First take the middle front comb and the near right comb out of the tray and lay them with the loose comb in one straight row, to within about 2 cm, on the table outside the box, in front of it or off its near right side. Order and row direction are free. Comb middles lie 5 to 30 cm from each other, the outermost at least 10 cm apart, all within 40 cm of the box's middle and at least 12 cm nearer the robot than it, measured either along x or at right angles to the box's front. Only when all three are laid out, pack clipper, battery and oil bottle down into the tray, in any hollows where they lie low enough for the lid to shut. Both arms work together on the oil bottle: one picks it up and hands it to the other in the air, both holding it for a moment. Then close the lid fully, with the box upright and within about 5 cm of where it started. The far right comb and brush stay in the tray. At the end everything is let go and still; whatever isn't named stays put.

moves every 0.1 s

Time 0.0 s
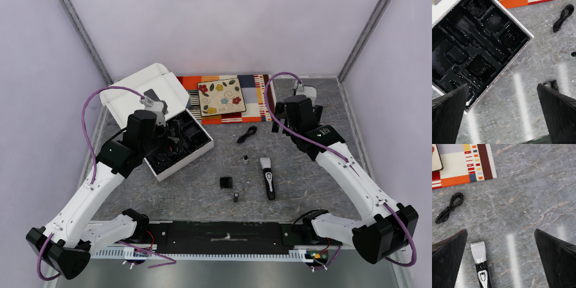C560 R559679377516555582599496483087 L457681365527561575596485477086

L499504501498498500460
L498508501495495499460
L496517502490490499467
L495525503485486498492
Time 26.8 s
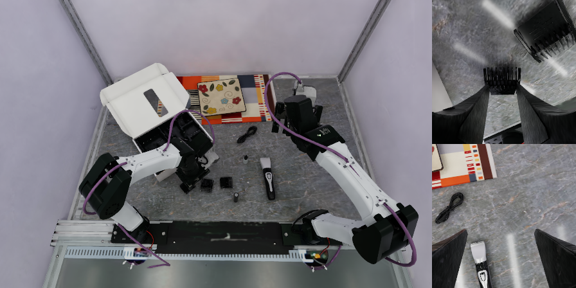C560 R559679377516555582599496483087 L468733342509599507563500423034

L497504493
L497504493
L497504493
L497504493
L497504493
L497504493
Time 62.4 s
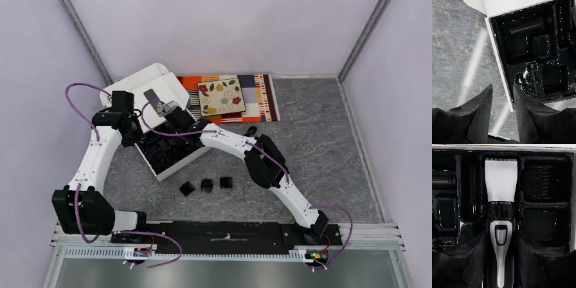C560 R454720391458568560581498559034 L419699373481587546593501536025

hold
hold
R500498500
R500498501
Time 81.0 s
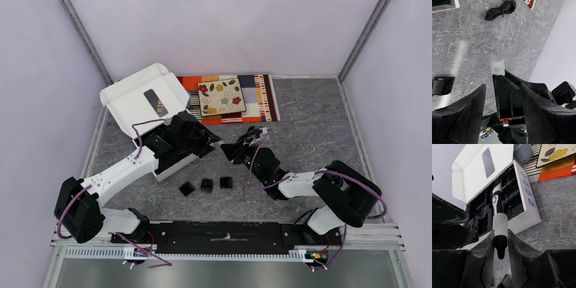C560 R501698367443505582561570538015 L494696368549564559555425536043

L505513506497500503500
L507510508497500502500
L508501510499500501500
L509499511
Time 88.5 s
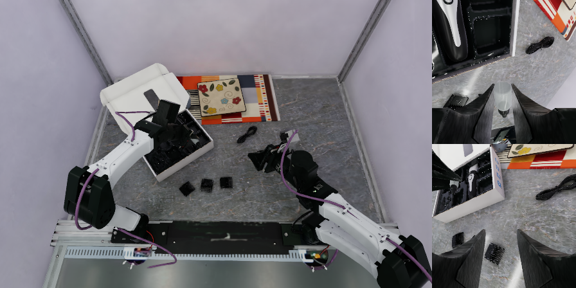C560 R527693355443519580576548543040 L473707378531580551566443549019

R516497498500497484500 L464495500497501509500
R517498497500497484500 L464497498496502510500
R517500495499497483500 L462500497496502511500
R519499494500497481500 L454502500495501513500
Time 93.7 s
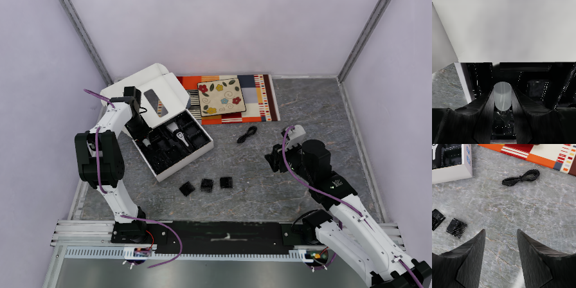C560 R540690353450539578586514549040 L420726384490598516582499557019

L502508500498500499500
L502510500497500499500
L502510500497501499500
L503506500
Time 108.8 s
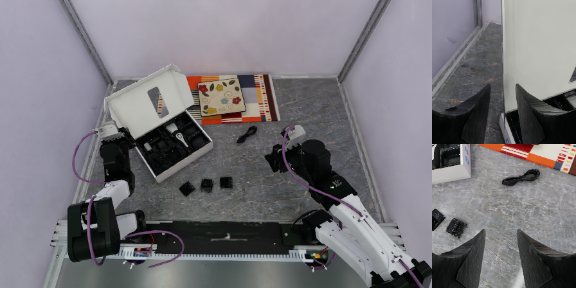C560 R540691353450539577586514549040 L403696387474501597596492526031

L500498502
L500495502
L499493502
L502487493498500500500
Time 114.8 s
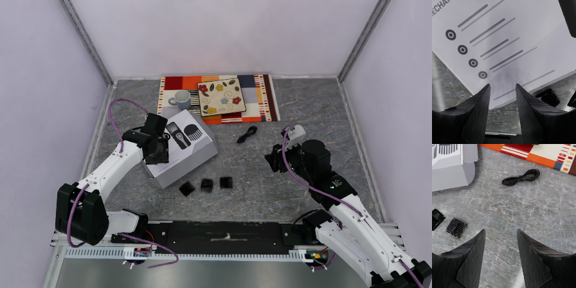C560 R540691353450539577586514549040 L440718361495591540600503506031

L505506504
L505507503500500498500
L504508503
L504509502
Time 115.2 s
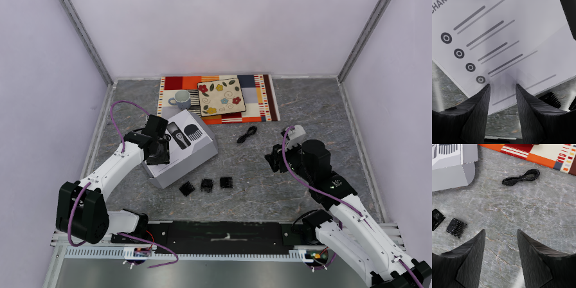C560 R540691353450539577586514549040 L440720362495591541600503506031

L504507502
L503506502
L503506502
L503506501
L503506501
L503506501
L503506501
L503506501
L503506501
L503501502502500497500
L503495502504500496500
L504480502510500494500
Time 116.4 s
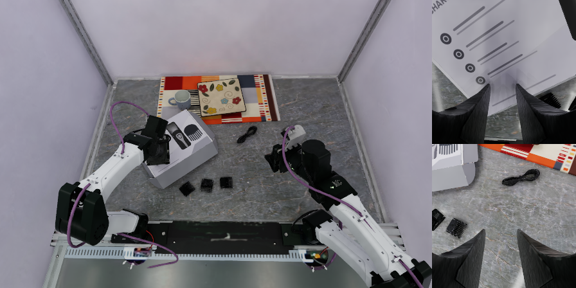C560 R540691353450539577586514549040 L441720362496591542600502505031

L503465503516500493500
L489450499519502495500
L475442496520503498500
L462442490518505502500
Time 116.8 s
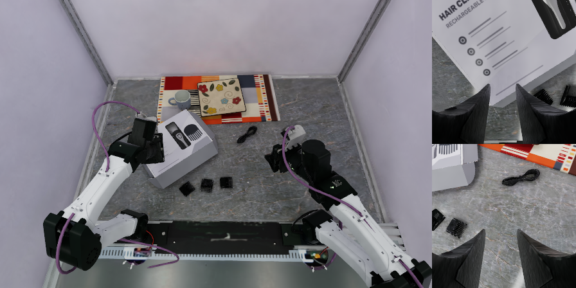C560 R540691353450539577586514549040 L437706362501581559600496503031

L455443486515505505500
L463450486511507505500
L472454489510508504500
L487470493505508502500
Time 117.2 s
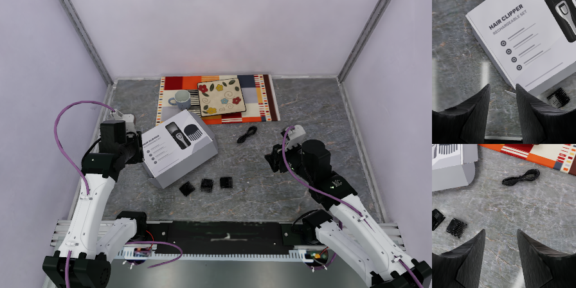C560 R540691353450539577586514549040 L424693359497572569600501503031

L497483495502507501500
L503489497501506500500
L504489499502504499500
L503488500502502498500
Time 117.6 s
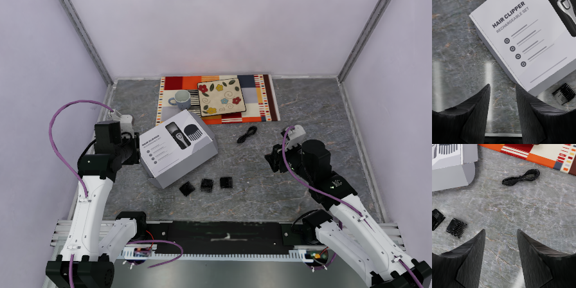C560 R540691353450539577586514549040 L423693358499573569600503499031

L503488500502501498500
L503488500502501498500
L502488501503501498500
L502488501503501498500
L502488501503501498500
L502487501503501498500
L502487501503501498500
L502487501503501498500
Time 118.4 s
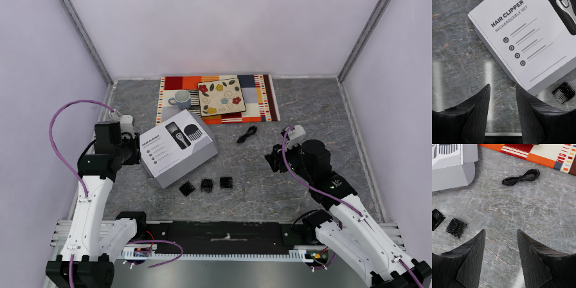C560 R540691353450539577586514549040 L424693358500573569600503498031

L502488501503500498500
L502487501503500498500
L502487501503500498500
L501487501503500498500
L501488501503500498500
L502487501503500498500
L502488501503500498500
L502487501503500498500
L501487501503500498500
L501487501503500498500
L501488501503500498500
L502487501503500498500
L502488501503500498500
L502487501503500498500
L501487501503500498500
L501487501503500498500
L501487501503500498500
L502487501503500498500
L502488501503500498500
L502488501503500498500
L502490501
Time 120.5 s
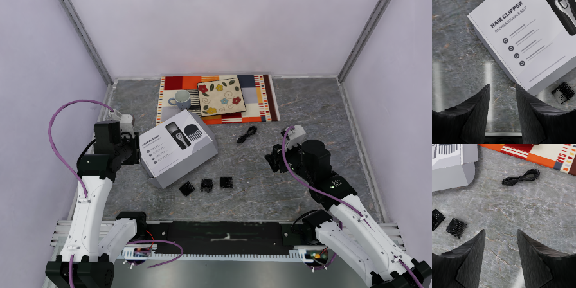C560 R540691353450539577586514549040 L424692358500573569600502497031

L502490501
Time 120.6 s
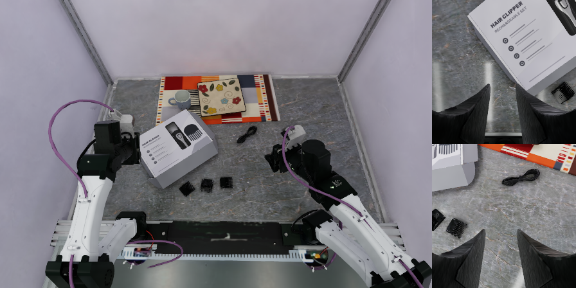C560 R540691353450539577586514549040 L424692358500573569600502497031

done
